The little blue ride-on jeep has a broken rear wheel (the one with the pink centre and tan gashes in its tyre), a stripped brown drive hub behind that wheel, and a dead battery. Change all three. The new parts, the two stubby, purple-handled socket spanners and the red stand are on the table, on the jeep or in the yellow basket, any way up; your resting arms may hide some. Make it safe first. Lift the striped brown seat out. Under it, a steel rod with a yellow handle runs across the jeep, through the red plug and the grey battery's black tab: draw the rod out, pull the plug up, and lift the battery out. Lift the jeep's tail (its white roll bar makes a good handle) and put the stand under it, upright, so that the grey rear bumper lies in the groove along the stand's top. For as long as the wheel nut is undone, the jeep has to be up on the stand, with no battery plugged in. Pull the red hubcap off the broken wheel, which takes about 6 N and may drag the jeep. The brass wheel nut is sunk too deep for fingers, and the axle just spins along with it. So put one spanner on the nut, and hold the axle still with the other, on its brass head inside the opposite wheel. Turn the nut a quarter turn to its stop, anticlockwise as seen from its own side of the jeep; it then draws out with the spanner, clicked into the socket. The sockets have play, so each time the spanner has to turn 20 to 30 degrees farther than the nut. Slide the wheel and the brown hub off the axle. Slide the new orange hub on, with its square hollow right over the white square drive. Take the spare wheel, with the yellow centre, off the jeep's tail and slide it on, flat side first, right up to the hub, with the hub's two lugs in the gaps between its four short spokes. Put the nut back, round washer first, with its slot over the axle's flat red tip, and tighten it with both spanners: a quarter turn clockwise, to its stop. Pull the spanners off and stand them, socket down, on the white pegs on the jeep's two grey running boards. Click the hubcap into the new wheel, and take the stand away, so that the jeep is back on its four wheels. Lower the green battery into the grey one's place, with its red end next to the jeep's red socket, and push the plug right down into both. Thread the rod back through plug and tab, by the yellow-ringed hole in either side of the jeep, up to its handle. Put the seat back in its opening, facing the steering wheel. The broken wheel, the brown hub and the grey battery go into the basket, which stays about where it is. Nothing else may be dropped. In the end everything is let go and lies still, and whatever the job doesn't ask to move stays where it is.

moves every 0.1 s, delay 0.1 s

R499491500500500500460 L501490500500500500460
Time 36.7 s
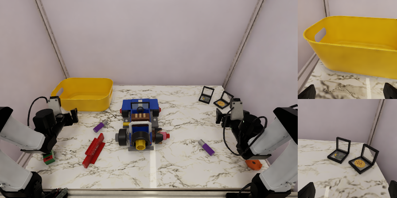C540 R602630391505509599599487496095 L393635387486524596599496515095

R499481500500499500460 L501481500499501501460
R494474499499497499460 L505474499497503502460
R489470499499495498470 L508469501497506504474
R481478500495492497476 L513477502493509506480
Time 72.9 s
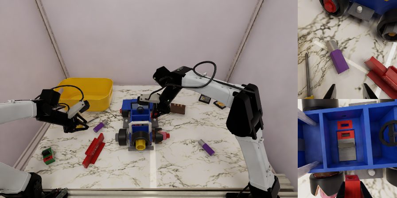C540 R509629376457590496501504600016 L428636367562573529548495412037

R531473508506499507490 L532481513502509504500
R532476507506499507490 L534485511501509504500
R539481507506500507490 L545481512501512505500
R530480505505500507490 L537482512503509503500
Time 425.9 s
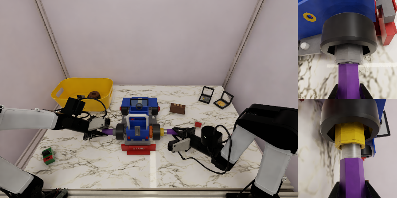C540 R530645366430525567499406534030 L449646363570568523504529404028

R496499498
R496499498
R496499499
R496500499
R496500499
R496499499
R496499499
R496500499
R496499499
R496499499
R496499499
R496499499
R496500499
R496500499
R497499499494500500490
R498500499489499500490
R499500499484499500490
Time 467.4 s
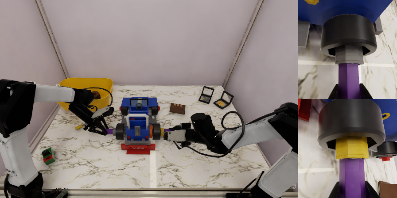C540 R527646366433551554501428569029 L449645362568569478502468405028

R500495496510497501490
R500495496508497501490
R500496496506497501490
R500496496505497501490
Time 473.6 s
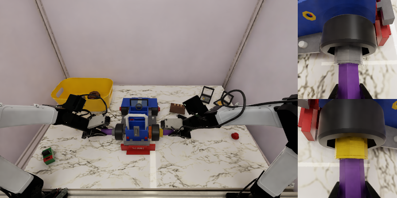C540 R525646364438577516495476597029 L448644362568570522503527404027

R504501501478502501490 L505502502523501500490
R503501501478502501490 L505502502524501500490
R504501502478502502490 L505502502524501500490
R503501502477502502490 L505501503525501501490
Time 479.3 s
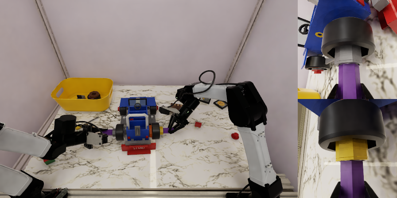C540 R525646365439565455497554584026 L448645361572546553502574432029

R500501500518496500490 L502500498487501497490
R500501500516495500490 L502500497488501497490
R500501500515495499490 L502500497489501496490
R500500500513495499490 L502500497491500496490
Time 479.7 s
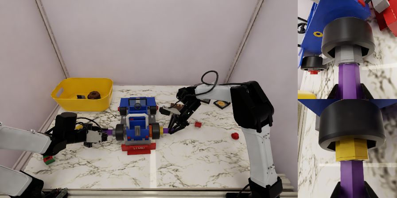C540 R525646365438567459497550587026 L448644362572549550502570429029

R500500500512495499490 L502500497492500496490
R500500500512495499490 L502500497492500496490
R500500500512495499490 L502500497492500496490
R500500500512495499490 L502500497492500496490
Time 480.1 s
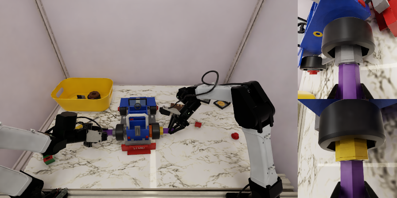C540 R525646365438568460497549587026 L448644362572549549501570428029

R500500500511495499490 L502500497492500496490
R500500500511495499490 L502500497492500496490
R500500500511495499490 L502500497493500496490
R500500500511495499490 L502500497494500497490
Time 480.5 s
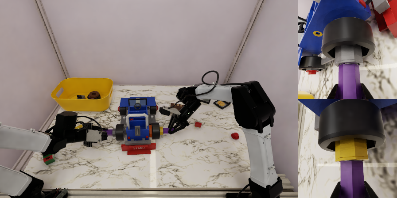C540 R525646365438568461497548587026 L448644362572550548502568427029

R500500500511495499490 L502500498495500497490
R500500500511495499490 L502500497495500497490
R500500500510495499490 L502500497495500497490
R500501499507496499490 L502500498495500497490
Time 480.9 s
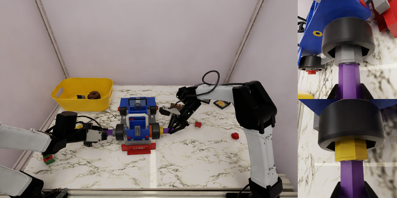C540 R525646366439571464496543590026 L448644362572550548502568427029

R500501499504496500490 L502500498495500497490
R500501498502497500490 L502500498495500497490
R500501498502497501490 L502500497495500497490
R500501498 L502500498495500497490
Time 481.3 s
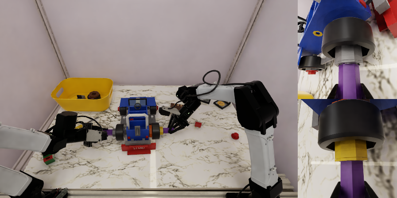C540 R525646366440572465496541591026 L448645361572550548503568426029

R501501498 L498500498496501497490
R502501498 L495500498497501498490
R503501498 L492500497498501498490
R505501498 L490500498500501498490
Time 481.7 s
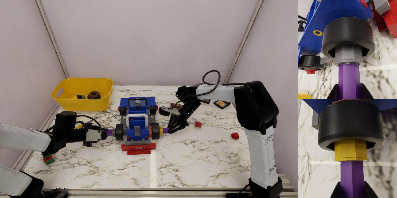C540 R525646366440572465494540591026 L448645361573550547503566425029

R507501499 L488500497
R509501499 L486500497501501499490
R511501499 L483499496
R512501499 L480500496502499499490
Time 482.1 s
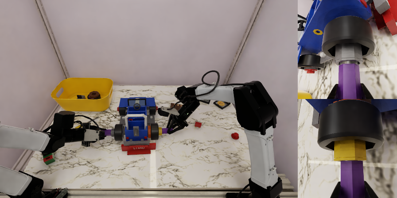C540 R524646366440572465492538592026 L446645361573550546503566425029

R512501499 L479500496
R512501499 L480500496
R512501499498501498490 L483501496
R510501497497501498490 L484501496
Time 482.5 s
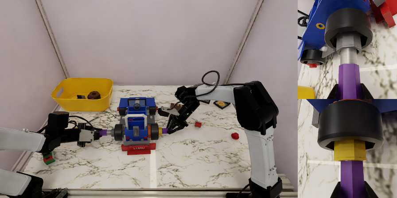C540 R524646366439572465491537592026 L441644361574549547503567426029

R509501497497501498490 L485501497
R508501497497501498490 L485503496
R507501497497501498490 L484511497497497502490
R505501497497501498490 L483516497495495504490
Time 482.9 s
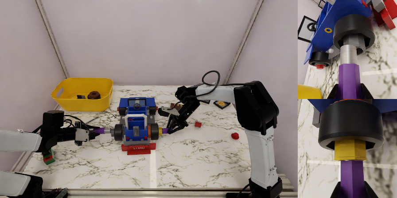C540 R524646366439572466491537592026 L440640360578542546503571430029

R504501497497501498490 L484518498494494505490
R503501497497501498490 L485519499494493505490
R503501497497501498490 L486520499493493505490
R504501498497501498490 L485520500493492505490
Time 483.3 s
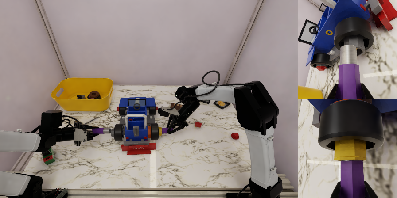C540 R524646366439572466491537592026 L439639360579541545502572430029

R505501498497501498490 L485520500493492506490
R505501498497501498490 L485520501493491506490
R505501498497501498490 L485520501493491506490
R505501498497501498490 L485520501493491506490
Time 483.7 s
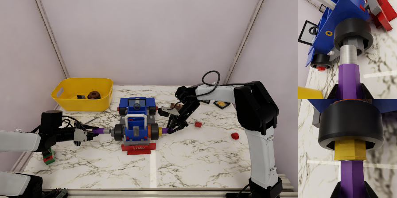C540 R524646366439572466491537592026 L439639360580541544502572430029

R505501498497501498490 L485520501493491506490
R504501498497501498490 L485520501493491506490
R503501497497501498490 L485520501493491506490
R503501497497501498490 L485520501493491506490
R502501498498501498490 L485519501493491505490
R502501498498501498490 L487517502495492505490
R502501498498501498490 L490514501496494504490
